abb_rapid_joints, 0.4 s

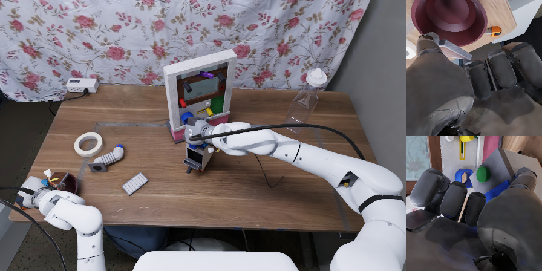R joints 6 -44 -74 -115 -68 18 42, 562 9 179, 58 -30 -76, -47 -88 -1, 70, tips -49 -129 235, -47 -216 236, -13 -144 135, 8 -147 132, 29 -154 129. L joints 73 2 -14 -127 95 57 -45, 378 532 114, 25 6 -97, 1 100 7, 52, tips -65 136 226, -66 200 227, -25 147 126, -5 153 128, 13 161 121. Camera -9 17 968, 59 -1 -81, 1 -100 2
T_ROB_R: MoveAbsJ [6.1,-44.1,-74.4,-115.0,-67.7,18.1,41.8], vmax, fine, tool0;
T_ROB_R: g_MoveTo 70.0;
T_ROB_R: Set_thumb [-48.6,-129.0,235.0];
T_ROB_R: Set_index [-47.2,-216.1,235.7];
T_ROB_R: Set_middle [-12.7,-143.5,134.6];
T_ROB_R: Set_ring [7.8,-147.0,131.7];
T_ROB_R: Set_little [28.6,-153.7,128.9];
T_ROB_L: MoveAbsJ [72.6,1.9,-14.3,-127.1,95.2,57.1,-45.4], vmax, fine, tool0;
T_ROB_L: g_MoveTo 51.9;
T_ROB_L: Set_thumb [-64.6,135.5,226.1];
T_ROB_L: Set_index [-65.6,199.8,226.7];
T_ROB_L: Set_middle [-24.9,147.3,126.0];
T_ROB_L: Set_ring [-5.1,153.5,128.1];
T_ROB_L: Set_little [12.8,160.8,120.5];

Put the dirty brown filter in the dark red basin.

T_ROB_R: g_MoveTo 26.9;
T_ROB_R: Set_thumb [-49.0,-128.1,234.9];
T_ROB_R: Set_index [-47.0,-215.6,235.7];
T_ROB_R: Set_middle [-12.7,-143.6,134.5];
T_ROB_L: MoveAbsJ [72.5,1.8,-16.5,-126.0,92.3,57.1,-45.9], vmax, fine, tool0;
T_ROB_L: g_MoveTo 6.8;
T_ROB_L: Set_index [-65.5,199.6,226.7];
